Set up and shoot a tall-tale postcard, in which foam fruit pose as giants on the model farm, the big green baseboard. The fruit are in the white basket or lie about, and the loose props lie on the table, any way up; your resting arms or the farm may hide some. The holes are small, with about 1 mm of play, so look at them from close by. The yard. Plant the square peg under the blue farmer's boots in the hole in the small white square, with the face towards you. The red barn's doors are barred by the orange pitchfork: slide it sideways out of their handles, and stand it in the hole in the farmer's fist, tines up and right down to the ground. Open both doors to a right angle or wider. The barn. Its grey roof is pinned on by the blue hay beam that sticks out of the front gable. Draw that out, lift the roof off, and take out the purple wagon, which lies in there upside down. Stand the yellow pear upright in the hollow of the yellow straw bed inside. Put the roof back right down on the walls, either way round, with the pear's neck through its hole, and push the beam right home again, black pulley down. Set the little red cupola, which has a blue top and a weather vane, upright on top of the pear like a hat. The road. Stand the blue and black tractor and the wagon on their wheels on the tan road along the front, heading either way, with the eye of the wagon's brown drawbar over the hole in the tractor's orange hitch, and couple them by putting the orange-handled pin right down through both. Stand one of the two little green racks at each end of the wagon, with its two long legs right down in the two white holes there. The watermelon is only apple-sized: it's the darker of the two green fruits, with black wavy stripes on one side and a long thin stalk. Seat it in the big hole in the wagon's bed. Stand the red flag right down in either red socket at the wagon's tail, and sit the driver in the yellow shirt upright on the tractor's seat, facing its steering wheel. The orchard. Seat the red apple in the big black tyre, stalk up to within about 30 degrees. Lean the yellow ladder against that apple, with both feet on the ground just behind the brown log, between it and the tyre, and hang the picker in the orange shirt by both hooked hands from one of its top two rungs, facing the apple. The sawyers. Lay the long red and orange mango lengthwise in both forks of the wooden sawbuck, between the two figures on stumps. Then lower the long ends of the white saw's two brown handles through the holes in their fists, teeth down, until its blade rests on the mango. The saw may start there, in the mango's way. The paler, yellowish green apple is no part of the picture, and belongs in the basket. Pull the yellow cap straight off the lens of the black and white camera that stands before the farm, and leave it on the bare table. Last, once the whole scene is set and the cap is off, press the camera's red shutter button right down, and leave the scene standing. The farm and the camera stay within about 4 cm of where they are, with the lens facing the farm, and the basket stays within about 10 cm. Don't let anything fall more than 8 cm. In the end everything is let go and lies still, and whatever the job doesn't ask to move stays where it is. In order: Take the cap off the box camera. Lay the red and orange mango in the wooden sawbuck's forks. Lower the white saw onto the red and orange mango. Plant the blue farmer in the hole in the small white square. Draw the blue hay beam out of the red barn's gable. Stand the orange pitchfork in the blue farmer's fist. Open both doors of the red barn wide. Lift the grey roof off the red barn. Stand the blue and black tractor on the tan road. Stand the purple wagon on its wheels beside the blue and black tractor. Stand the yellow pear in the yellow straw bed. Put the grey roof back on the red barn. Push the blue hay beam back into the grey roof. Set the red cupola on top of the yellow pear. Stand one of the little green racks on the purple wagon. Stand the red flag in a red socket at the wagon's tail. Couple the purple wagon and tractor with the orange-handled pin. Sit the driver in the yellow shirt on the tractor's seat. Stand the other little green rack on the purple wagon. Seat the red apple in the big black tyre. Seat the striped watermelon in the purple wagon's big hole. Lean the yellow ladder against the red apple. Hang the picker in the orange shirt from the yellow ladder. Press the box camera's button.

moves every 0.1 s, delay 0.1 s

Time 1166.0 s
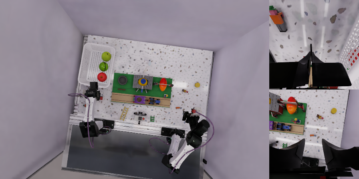C587 R600799224497566575600500503053 L425845247468595496509507599004

L499485506503499501497
L499485507504500501497
L499485507504500501497
L499487507504500501497
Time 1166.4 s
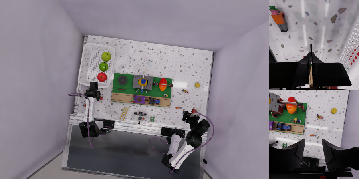C587 R600799224497566575600500503053 L425844248468595496509507599004

L500491503
L500497500
hold
hold
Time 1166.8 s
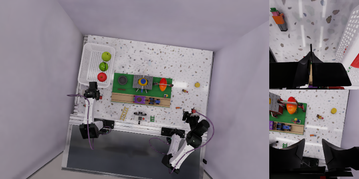C587 R600799224497566575600500503053 L424841249468595499509504600004

hold
hold
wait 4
R497499513497500499491 L504489507502500498497
R494499525494501497491 L509477513504500495497
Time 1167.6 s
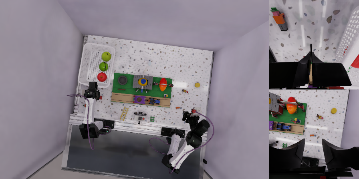C587 R600799224497567574600500503053 L424841249468595499508504600004

R484497546494502495480 L519454522507500491497
R480493560495506492486 L529438527510501486497
R472490564501510490479 L544434527512503479497
R468486564505513489488 L556437524512504474497
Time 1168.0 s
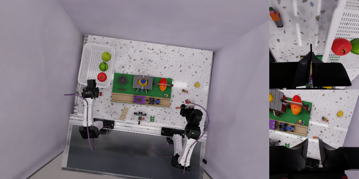C587 R591801236493575566599498512031 L427827257473596509507493599004

R460485557511514491490 L570456525513507467497
R455481553514515492500 L580469532515508462497
R448482546516514494500 L588480536517511457497
R444482540517514496500 L592480542520513454497
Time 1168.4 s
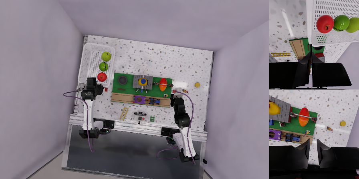C587 R573801251501574568599489511020 L443813266498597523508477597004

R439482532519513498500 L595475540522517451497
R437482525520512500500 L596472532521520450497
R435482517521511502500 L594463520520525450497
R434482511521510503500 L591455510519528450497
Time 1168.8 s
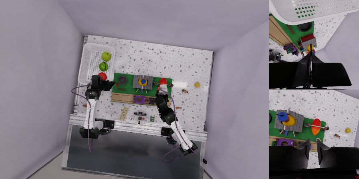C587 R550800258504566575599485507020 L466808275538584538506457590004

R433482504522510505500 L581458497518531453497
R433481498522509506500 L572464487516533455497
R434482490522509508500 L557482481513531462497
R436482485521509509500 L545495479512529468497
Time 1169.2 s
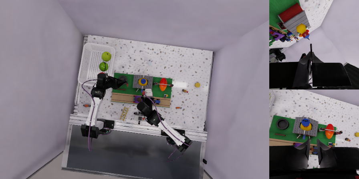C587 R526799257502554584599487506020 L487801276574557535505443582004

R443482482520508510500 L532501479511524474497
R450483480519508510500 L524500479510521479497
R464485486516508509500 L517495481510517483497
R473486492514508509500 L513493483509515486497
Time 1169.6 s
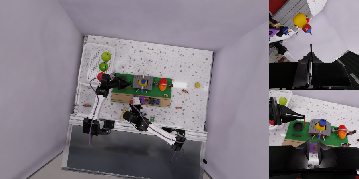C587 R505798249498542591600493505020 L495805273589539524506439579004

R487489505511507506500 L510493485507512489497
R497492514509507504500 L508495487505510492497
R502493516507506503500 L506497487504509494497
R504495515505505501500 L506498488503508495497
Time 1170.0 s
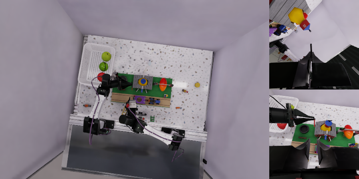C587 R498797248497535593600500503020 L497803272592533522506434575004

R507498511504504498500 L505499488502508495497
R507500508503504497500 L505499488502508495497
R506500505503503496500 L504499489502507496497
R506501504502503496500 L503499492501505497497
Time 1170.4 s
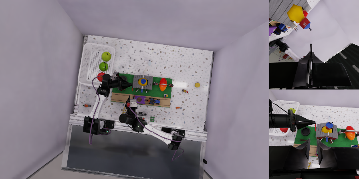C587 R497795251497533594600504501020 L497803270593531519507433574004

R507502503502503496500 L502498495502503498497
R507502503502503496500 L501499498
R507502503502503496500
R506502503502503496500
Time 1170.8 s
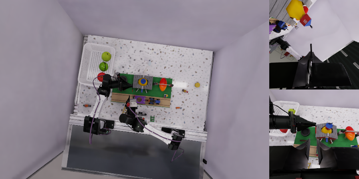C587 R498795251498532595600503501020 L498803269595528516508432573004

R505503502501502497500
R503504500
R502503499
hold
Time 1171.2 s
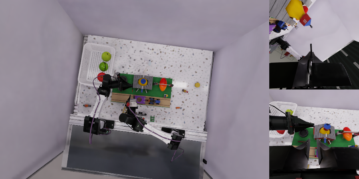C587 R499796252501531595600500499020 L498802269595528516508432573004

hold
hold
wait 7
R500500508500499503500
R500502516501499506500
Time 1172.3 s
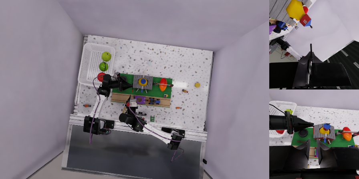C587 R499796252502531595600499498020 L498803269595528516508432573004

R500501515501499506500
R498500516501498505500
R495497514501497504500
R494498513500497503500
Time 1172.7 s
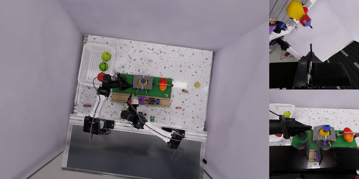C587 R501798256503530595600503496020 L498803269595528516508432573004

R495501513499497501500
R495504512499497500500
R493505511499496500500
R492505509499496500500
